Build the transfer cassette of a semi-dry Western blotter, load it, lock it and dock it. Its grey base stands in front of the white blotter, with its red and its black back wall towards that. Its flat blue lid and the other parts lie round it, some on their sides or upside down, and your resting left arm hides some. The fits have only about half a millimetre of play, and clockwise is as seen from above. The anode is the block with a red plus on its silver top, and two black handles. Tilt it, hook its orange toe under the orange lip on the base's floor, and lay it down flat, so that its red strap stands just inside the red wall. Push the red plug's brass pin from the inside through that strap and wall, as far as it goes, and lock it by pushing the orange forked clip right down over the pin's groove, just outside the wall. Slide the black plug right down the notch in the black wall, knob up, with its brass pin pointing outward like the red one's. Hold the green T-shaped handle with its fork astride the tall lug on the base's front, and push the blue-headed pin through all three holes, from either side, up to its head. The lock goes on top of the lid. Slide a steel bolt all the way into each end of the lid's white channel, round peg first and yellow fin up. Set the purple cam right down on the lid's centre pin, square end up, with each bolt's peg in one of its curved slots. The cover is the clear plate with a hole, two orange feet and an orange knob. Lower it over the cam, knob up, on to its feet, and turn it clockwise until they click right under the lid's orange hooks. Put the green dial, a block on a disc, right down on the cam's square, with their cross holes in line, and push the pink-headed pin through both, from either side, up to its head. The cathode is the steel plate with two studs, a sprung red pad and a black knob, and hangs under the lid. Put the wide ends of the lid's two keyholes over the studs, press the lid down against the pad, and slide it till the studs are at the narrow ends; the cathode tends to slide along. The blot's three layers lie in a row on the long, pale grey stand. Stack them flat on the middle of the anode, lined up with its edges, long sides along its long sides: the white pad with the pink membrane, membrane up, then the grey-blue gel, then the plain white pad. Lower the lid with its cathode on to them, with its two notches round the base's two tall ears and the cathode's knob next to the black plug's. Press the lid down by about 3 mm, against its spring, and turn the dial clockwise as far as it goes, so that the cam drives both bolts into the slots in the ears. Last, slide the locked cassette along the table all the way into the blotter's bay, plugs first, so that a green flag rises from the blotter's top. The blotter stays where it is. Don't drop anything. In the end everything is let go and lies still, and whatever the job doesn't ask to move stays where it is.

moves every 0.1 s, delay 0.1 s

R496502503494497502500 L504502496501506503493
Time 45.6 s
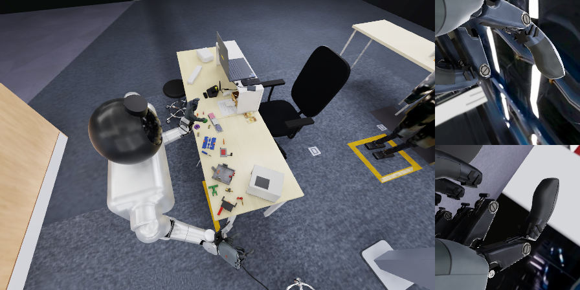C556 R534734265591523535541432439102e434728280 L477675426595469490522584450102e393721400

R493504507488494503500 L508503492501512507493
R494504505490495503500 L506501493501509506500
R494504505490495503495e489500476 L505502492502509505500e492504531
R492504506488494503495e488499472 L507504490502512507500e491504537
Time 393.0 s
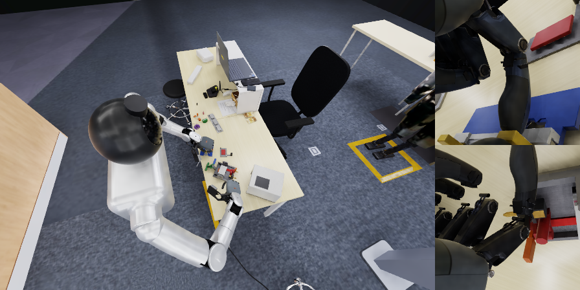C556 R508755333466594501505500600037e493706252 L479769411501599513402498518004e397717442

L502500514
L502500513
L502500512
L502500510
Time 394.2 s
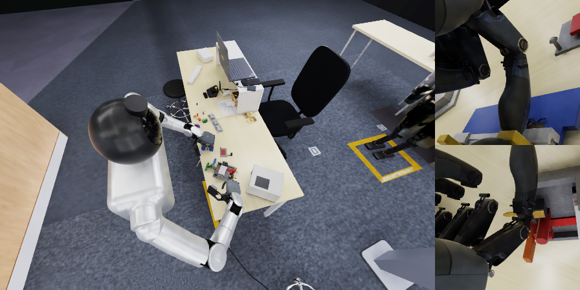C556 R508755333466594501505500600037e493706252 L481769422501599513402498518004e398714447

L501500504
L501500504
L501500504
L501500504
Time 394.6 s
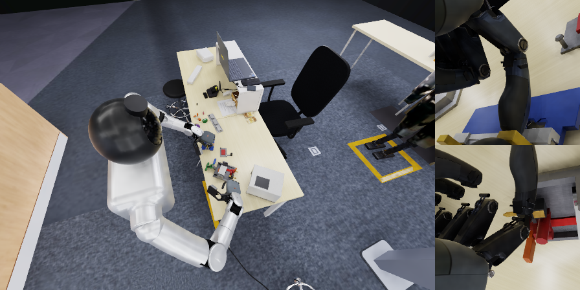C556 R508755333466594501505500600037e493706252 L481769424501599513402498518004e398714448

L500500504
L500500504
L501501504
L501501504
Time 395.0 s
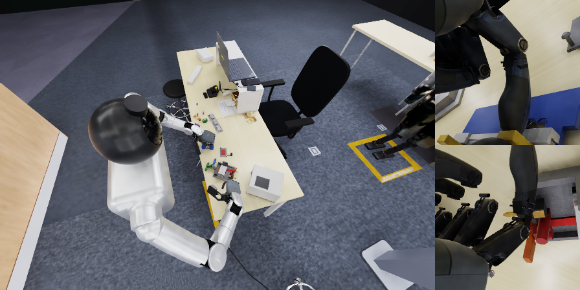C556 R508755333466594501505500600037e493706252 L481769425501599513402498518004e398714448

L501500504
L501500504
L501500503
L500500503
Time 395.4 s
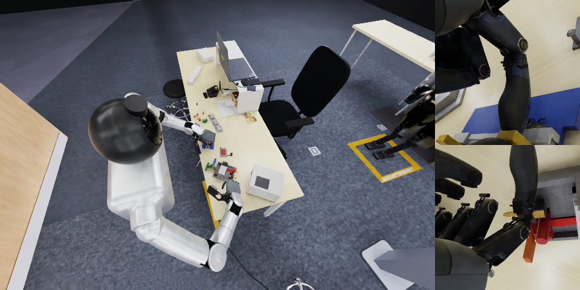C556 R508755333466594501505500600037e493706252 L482769427501599513402498518004e398713449

hold
hold
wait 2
L500500500500499499525
L500500500500499499525
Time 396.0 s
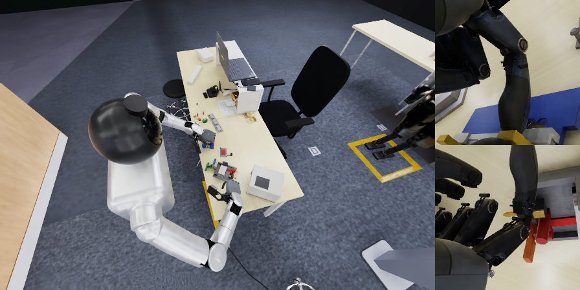C556 R508755333466594501505500600037e493706252 L482769427501599513402499517006e398713449

L499501500500500500514
L500500499500500500506
hold
hold
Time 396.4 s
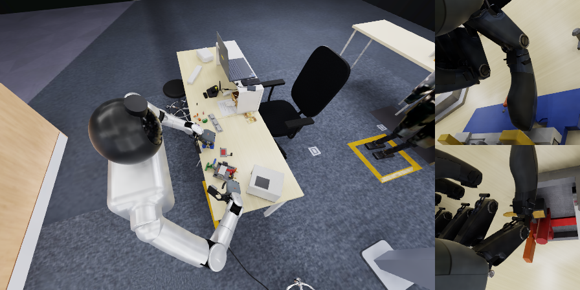C556 R508755333466594501505500600037e493706252 L482769427501599513401499517018e398713449

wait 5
L499489501
L498477501
L496481507498497501505
L493491511497495502505
L491495513497494503505
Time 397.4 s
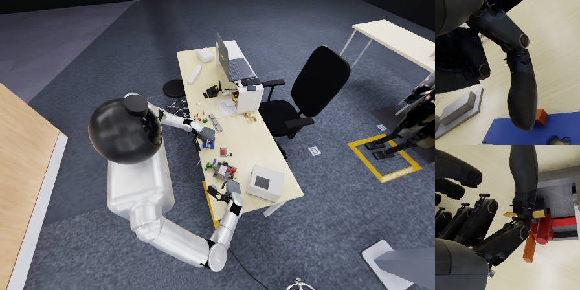C556 R508755333466594501505500600037e493706252 L481762427501599511401499516019e396713451

L491495512497494503505
L493496509498495502500
L493497509497495502506
L492498511496495502505
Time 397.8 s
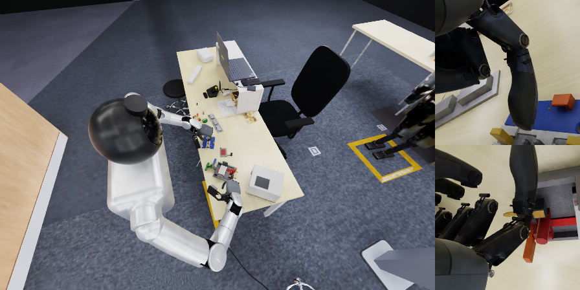C556 R508755333466594501505500600037e493706252 L477760432496600506400495507020e393712452

L491498513497494502500
L490498513497494503500
L492499510498495502500
L493499510498495502506
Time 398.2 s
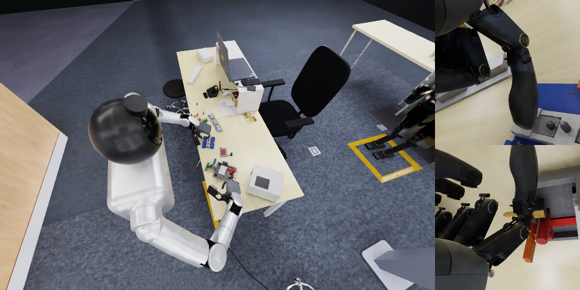C556 R508755333466594501505500600037e493706252 L474759436492600501400492499021e389712452

L491498510496495503506
L490498513496494502505
L490498513497493502500
L493499510498495502500
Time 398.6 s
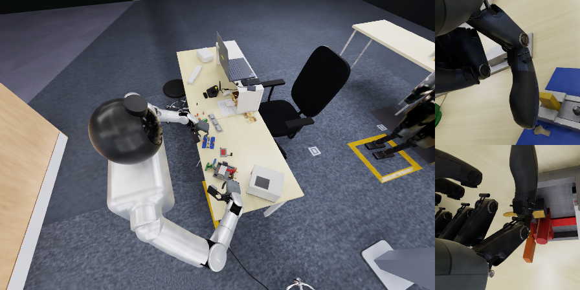C556 R508755333466594501505500600037e493706252 L470759440489599495401489492023e386711453

L493499509498496502506
L491498511497495503506
L490498513496494503505
L491498513496493502500
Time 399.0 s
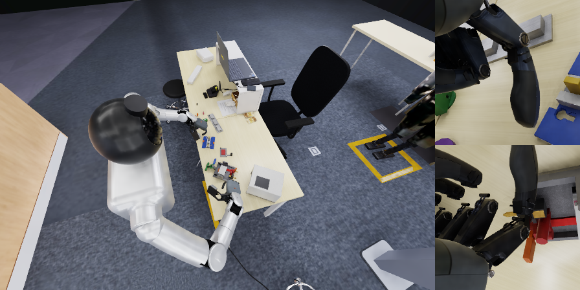C556 R508755333466594501505500600037e493706252 L467758444486599490402485485024e383711453

L493499510498495502500
L493498509498496502500
L492497511497494502500
L490498513497493503500
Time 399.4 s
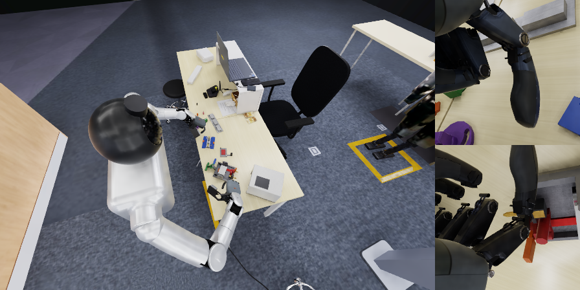C556 R508755333466594501505500600037e493706252 L464757448484598484404481478025e381710453

L490498512496494503500
L492498510497495502500
L492498511497495502505
L491498512496494503505
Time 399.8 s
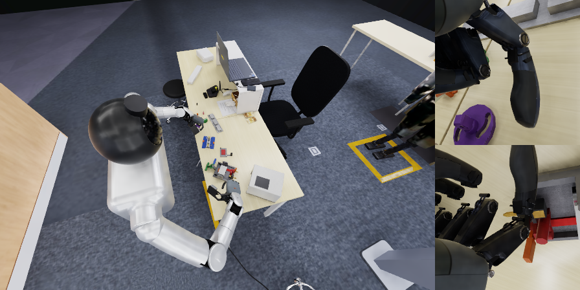C556 R508755333466594501505500600037e493706252 L461756452483596478407477471025e378710453

L490498514497493503505
L490499513497494503505
L493499509497496502500
L493499510498495502506
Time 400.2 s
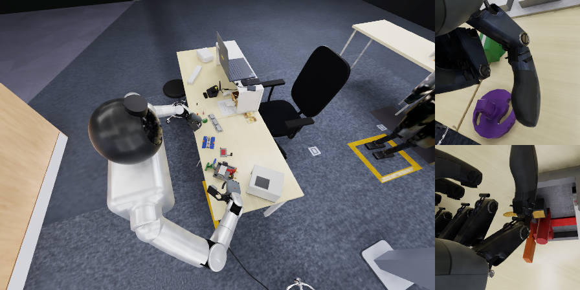C556 R508755333466594501505500600037e493706252 L457755456481594471411472465026e377709453

L491499511497494503505
L490498512496493503500
L491498512496493502500
L493499508497495502500
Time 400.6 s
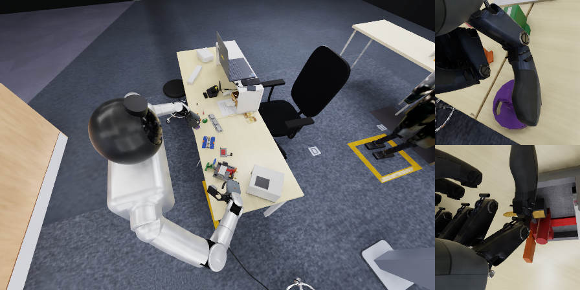C556 R508755333466594501505500600037e493706252 L454755460481592466414467460027e375709453

L493500508497496502506e499503496
L493499509497495502506
L493499509497495502505
L494499508497495502500
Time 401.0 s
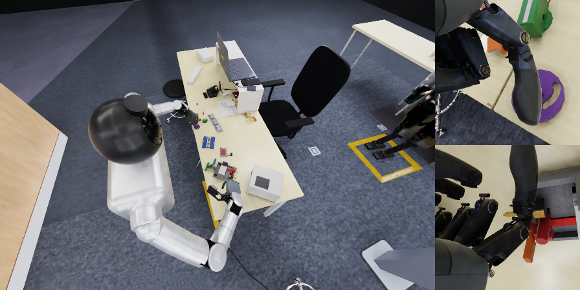C556 R508755333466594501505500600037e493706252 L451754463480590461418463455029e375709451

L494499508498496502500
L495499507498496501500
L496499505498497501500
L496499504498498501500
